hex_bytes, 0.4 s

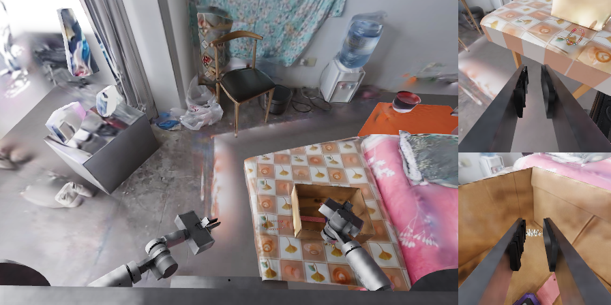R 559 948 467, 63 45 63, 71 0 -71, 19. L -56 945 381, 67 54 51, 60 0 -80, 14. Base. Camera 1046, 0 77 64, 100 0 0

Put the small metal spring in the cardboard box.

66F7C3A9C6F172D897D7D800800800800800800D9F7FD800809
